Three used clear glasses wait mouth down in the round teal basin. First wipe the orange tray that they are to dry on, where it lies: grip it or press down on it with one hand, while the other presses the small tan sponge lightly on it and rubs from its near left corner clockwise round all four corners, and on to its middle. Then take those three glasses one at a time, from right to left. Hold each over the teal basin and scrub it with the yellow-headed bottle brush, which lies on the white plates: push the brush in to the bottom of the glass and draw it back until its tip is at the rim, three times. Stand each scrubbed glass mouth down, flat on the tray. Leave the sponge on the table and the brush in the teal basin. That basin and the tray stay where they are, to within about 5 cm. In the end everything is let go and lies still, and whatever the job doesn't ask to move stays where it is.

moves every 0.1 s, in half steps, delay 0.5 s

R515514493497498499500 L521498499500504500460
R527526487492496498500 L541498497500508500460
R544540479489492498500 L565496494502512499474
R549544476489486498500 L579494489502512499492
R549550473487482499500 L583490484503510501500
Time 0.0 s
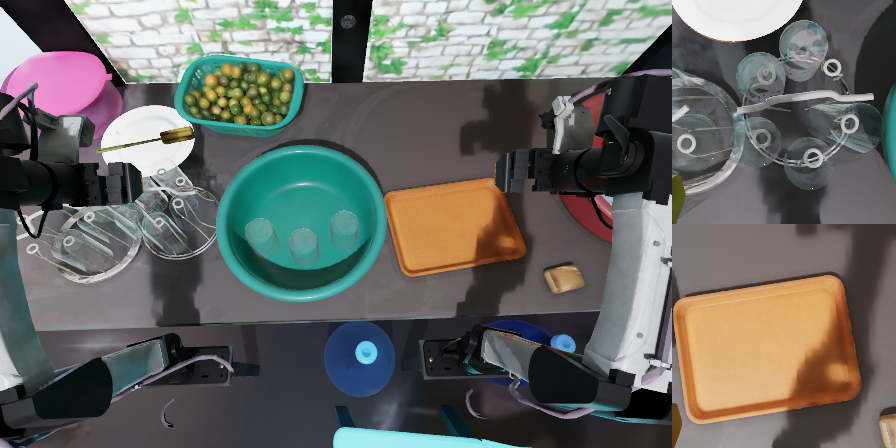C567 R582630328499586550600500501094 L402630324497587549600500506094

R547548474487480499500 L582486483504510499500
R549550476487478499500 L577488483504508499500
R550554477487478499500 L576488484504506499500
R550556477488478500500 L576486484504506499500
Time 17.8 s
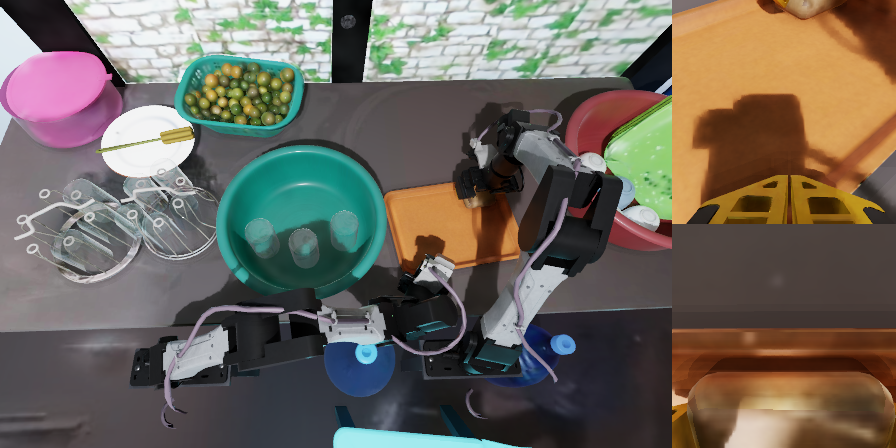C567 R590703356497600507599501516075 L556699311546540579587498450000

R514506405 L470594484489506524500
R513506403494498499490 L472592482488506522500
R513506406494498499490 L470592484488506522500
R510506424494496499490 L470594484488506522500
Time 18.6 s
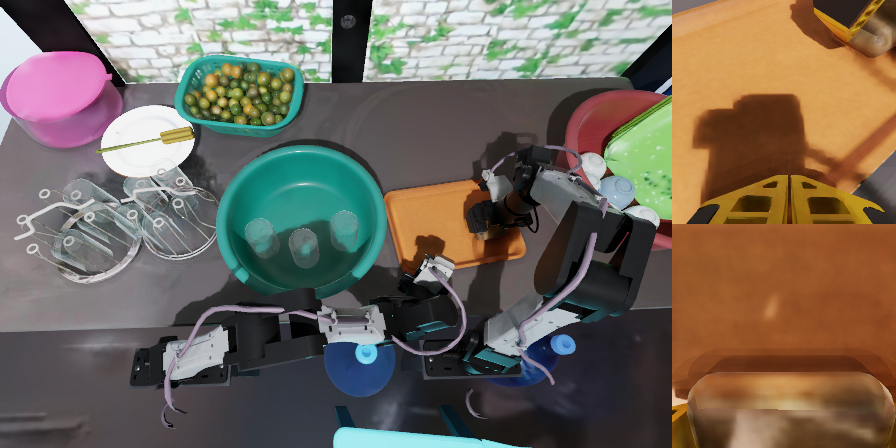C567 R594703333498600509599501516075 L556699311546540579587498450000

R416504485 L470592484490506521500
R404504488 L470592484488506522500
R399504492499506506490 L470594484489506524500
R413502516498508508490 L470594484488506522500
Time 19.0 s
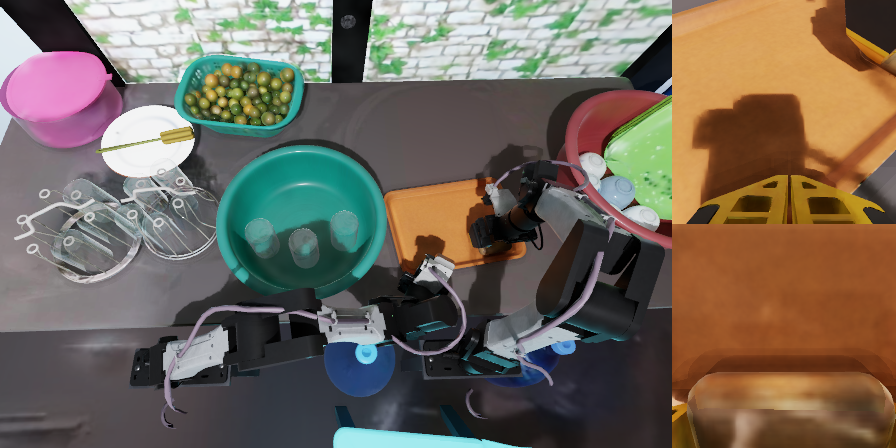C567 R594703325499600507599500517075 L556699311546540579587498450000

R432498539498508508490 L470592484488506522500
R453496567497508507490 L472592482488506522500
R463496586499506506490 L470594484489506524500
R471498581503506505490 L470592484489506524500
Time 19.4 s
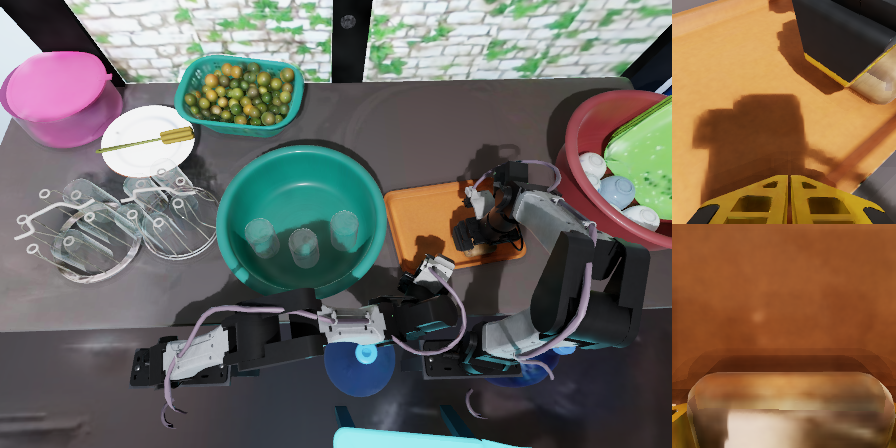C567 R583703324502600507598496520075 L556699311546540579587498450000

R479502566503504505490 L470592484488506522500
R484496541 L472592482490506521500
R487490528 L472594482488506522500
R489474524 L482566488493506514500
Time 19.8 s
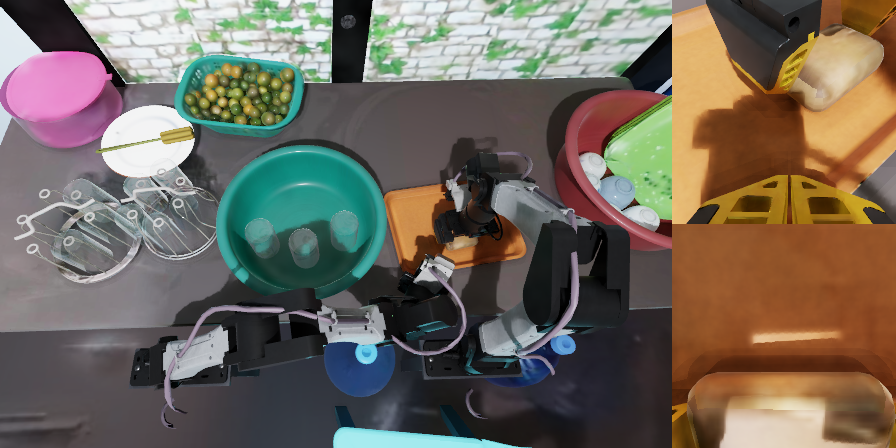C567 R574703330502600505598498519075 L556699311546540579587498450000

R489460524 L495536492495506508500
R489458526505500504490 L498526494496506505500
R490446528507500503490 L496488493497506507500
R489432526507500503490 L496450493495506508500
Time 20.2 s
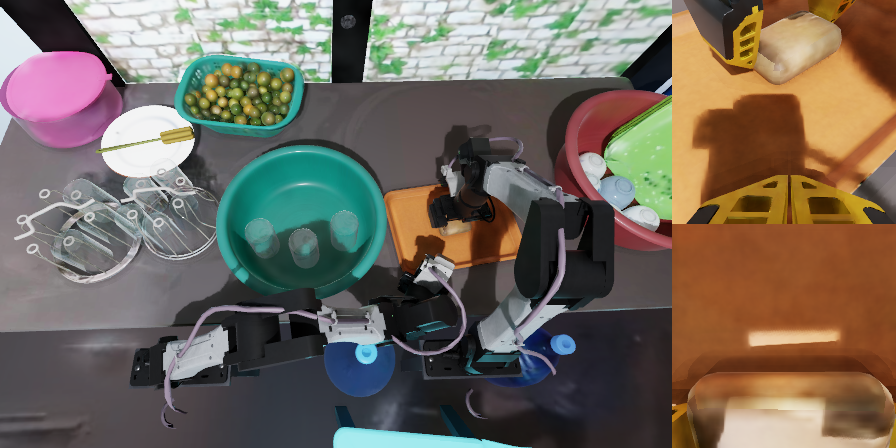C567 R572704338501600505599498517075 L556699311546540579587498450000

R490442528508500502490 L495438492496506505500
R489458526511500502490 L497430492
R490470518508500502490 L502424492502502492500
R491472515507500503490 L502420492503500491500
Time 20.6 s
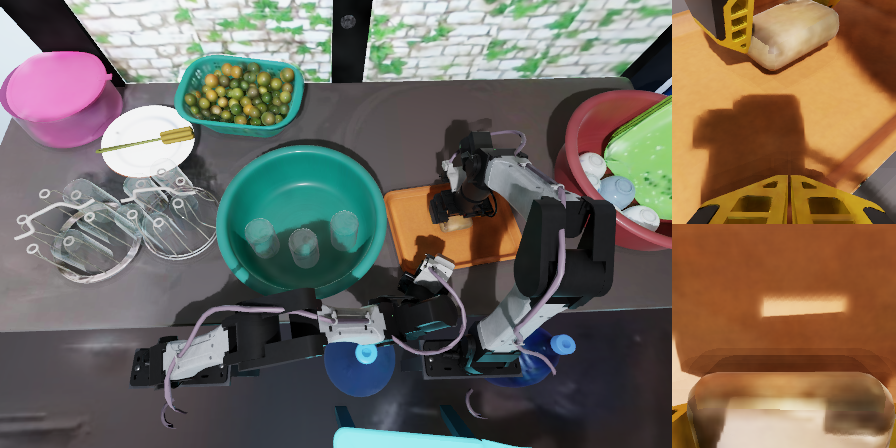C567 R572700339501600503599499516075 L556699311547540579587498450000

R492472517508500502490 L503414493504500488500
R491472520509500503490 L505408492505500485500
R493478514507500503490 L506404494505500485500
R495482508 L506398494505500485500
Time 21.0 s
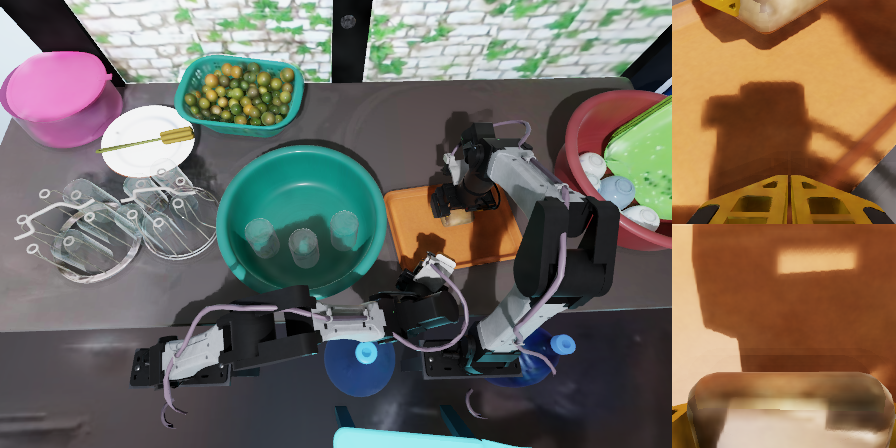C567 R572696340501600503599499516075 L555699310545547576585502448000

R496488505 L507398496505498482500
R499492503 L509398496506498480500
L511398498507498478500
L511398498507498478500
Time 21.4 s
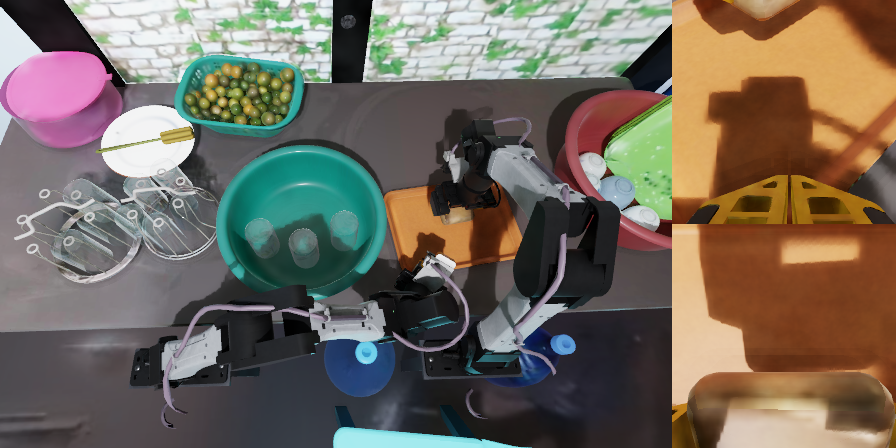C567 R571694341500600504599499516075 L554699310544549575585504447000

L511398498507498478500
L511398498507498478500
L511402498506498480500
L509418499505498482500
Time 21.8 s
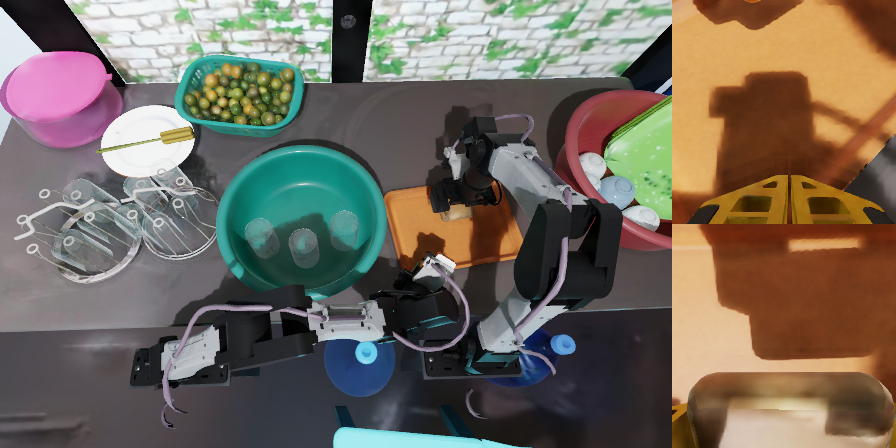C567 R570693342499600506599500516075 L554699310544550574584506446000

L504444499504496488500
L500472500503496493500
L500492500
hold
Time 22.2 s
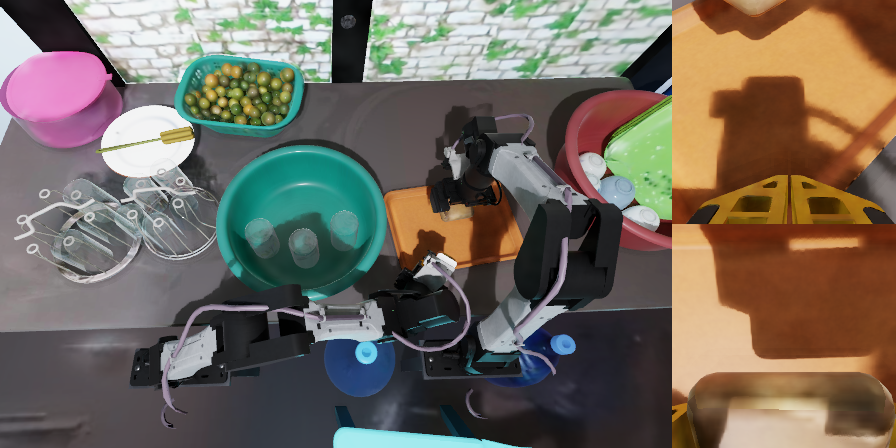C567 R570693342499600506599500516075 L554695310545549575584504446000

hold
L503498498
L503498498
L502498496
